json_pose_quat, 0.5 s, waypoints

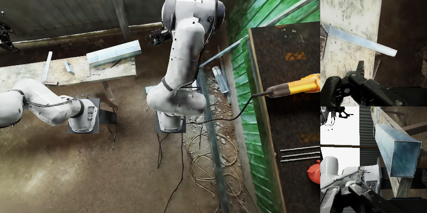R 447 -129 59, -33 94 -7, 8 -4 -100, 88. L 362 588 185, 0 1 -100, 96 27 0, 88. Camera -96 -218 946, 12 0 -99, 0 -100 0
{"right": {"position": [0.447, -0.129, 0.059], "rotation": [0.677, -0.716, -0.143, 0.092], "gripper": 0.088}, "left": {"position": [0.362, 0.588, 0.185], "rotation": [0.004, -0.605, -0.796, -0.002], "gripper": 0.088}}

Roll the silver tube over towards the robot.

{"right": {"position": [0.447, -0.123, 0.025], "rotation": [0.700, -0.702, -0.096, 0.095]}, "left": {"rotation": [0.004, -0.606, -0.796, -0.003]}}
